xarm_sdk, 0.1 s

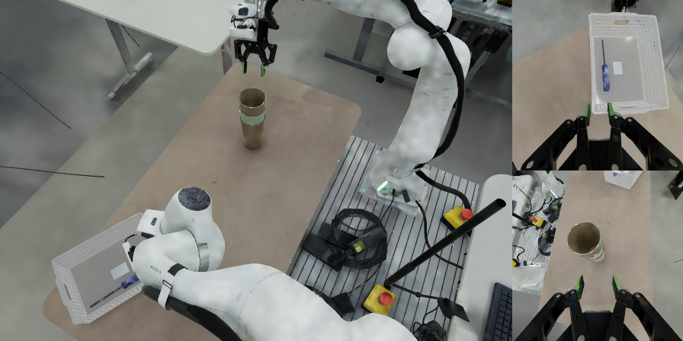R 564 -331 254, -18 49 -85, 98 12 -13, 59. L 510 319 115, 28 33 -90, 87 -48 10, 39. Camera 155 420 1056, 24 -45 -86, -88 -47 0
right.set_servo_cartesian([563.6, -330.6, 253.6, -171.0, -30.1, 92.5])
right.set_gripper_position(606)
left.set_servo_cartesian([509.9, 319.2, 115.4, 173.7, -25.0, 63.9])
left.set_gripper_position(397)

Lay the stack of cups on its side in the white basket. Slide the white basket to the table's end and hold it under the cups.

right.set_servo_cartesian([565.4, -335.7, 205.9, -170.3, -41.8, 95.1])
right.set_gripper_position(686)
left.set_servo_cartesian([495.4, 320.8, 111.4, 170.4, -24.8, 65.3])
left.set_gripper_position(398)
